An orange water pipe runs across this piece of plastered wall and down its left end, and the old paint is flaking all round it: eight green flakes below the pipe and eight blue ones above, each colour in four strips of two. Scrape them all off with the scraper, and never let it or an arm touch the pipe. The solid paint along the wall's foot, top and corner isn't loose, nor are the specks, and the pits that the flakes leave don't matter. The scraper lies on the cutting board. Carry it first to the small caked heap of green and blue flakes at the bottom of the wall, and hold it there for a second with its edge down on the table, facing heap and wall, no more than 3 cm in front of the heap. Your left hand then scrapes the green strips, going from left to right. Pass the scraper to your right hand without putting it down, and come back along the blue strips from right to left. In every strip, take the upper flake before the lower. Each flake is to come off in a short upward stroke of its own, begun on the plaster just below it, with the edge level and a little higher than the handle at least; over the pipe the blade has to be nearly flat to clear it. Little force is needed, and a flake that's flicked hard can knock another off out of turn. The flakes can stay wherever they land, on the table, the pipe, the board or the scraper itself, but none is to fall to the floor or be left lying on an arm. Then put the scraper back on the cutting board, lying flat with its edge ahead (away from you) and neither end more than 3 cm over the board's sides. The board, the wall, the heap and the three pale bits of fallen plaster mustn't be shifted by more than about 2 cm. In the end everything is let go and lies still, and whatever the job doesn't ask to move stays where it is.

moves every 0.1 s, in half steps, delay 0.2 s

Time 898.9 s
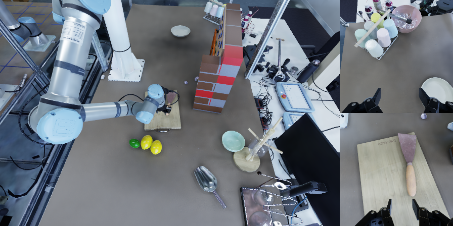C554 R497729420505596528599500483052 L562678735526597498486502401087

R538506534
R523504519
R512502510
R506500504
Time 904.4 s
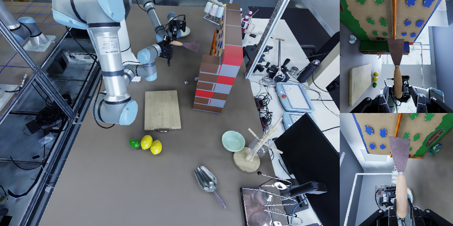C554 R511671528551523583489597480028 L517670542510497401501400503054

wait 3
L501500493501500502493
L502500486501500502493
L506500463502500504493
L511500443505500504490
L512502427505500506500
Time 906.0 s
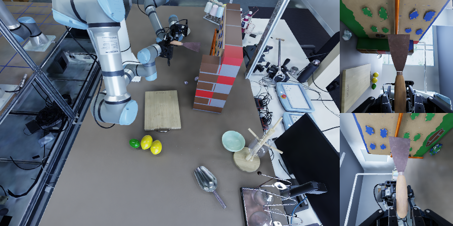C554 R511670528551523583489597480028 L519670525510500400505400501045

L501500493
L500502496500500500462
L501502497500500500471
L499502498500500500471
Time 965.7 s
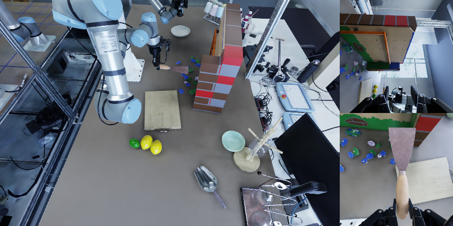C554 R488689476512599495492496400029 L530656608530496405501400504054

R440636331500486500490
R442638334500486500490
R449630353500488500490
R454624371500490500490
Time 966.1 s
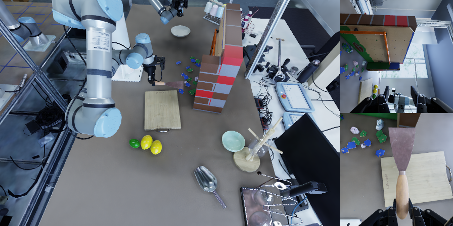C554 R481705456512599496497496400029 L530656608530496405501400504054

R465618401500492500490
R474618428
R483606455
R489596474
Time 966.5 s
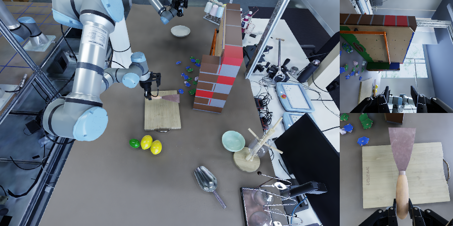C554 R476721440512599496502496400029 L530656608530496405501400504054

R494578488
R497564495
R498552501
R499544503
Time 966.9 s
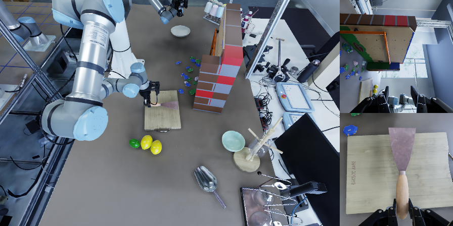C554 R474733436512599496503496400029 L530656608530496405501400504054

R499530503
R499520503
R499510503
R499504503
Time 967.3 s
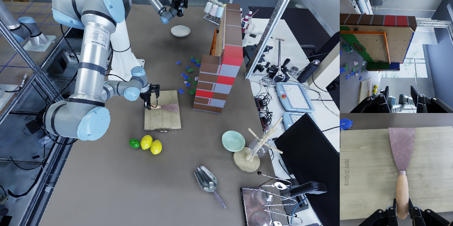C554 R474738435512599496503496400029 L530656608530496405501400504054

R500502504
hold
hold
hold
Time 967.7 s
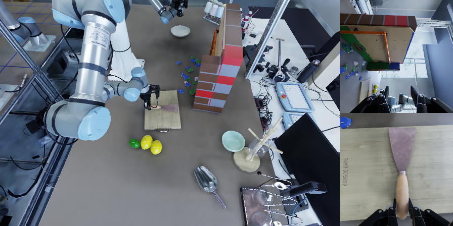C554 R474739436512599497503496400029 L530656608530496405501400504054

hold
hold
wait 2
R501500497500500500523
R499498498500500500523
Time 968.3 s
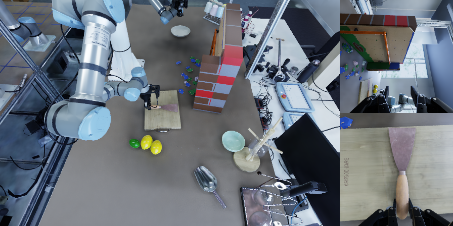C554 R474739436512599497503496400029 L530656608530496405501400504054

R499498498500500500523
R500498500500500500523
R500484500500500500530
R500472500500500500516
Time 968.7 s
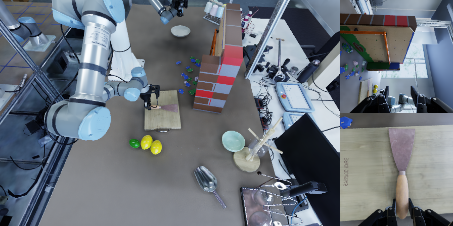C554 R474739436512599497503496400039 L530656608530496405501400504054

R502432499500500500536
R501398497500500500536
R499368498500500500529
R499350498500500500525
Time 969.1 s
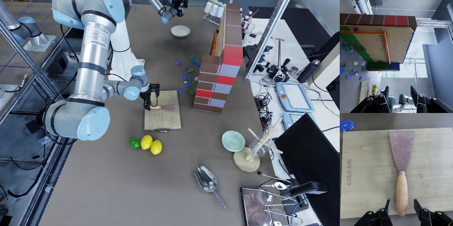C554 R474735436512599497503496400061 L530656608530496405501400504054

R500366500500500500515
R500388500
R500424500
R500454500
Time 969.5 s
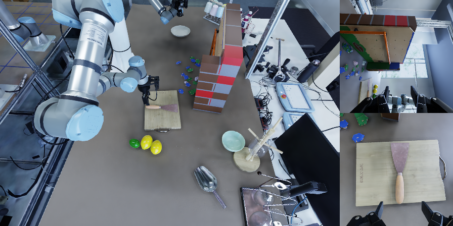C554 R474719436512599497503496400088 L530656608530496405501400504054

R499476498
R499488498
hold
hold
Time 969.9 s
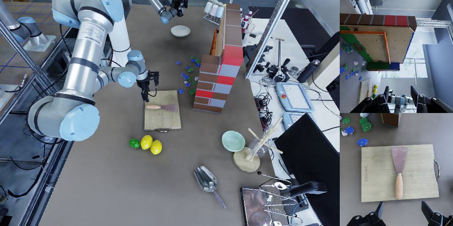C554 R474712436512599497503496400088 L530656608530496405501400504054

R500504500
R500506500
R500506500
R500506500
R501504502
hold
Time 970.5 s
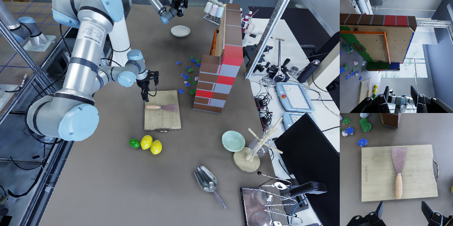C554 R474711436512599497503496400088 L530656608530496405501400504054

hold
hold
hold
hold
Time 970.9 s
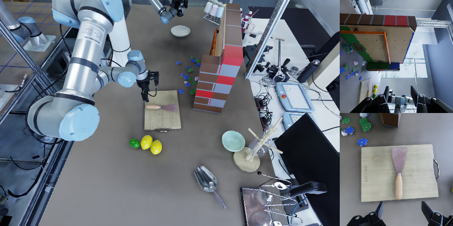C554 R474712436512599497503496400088 L530656608530496405501400504054

hold
hold
hold
hold
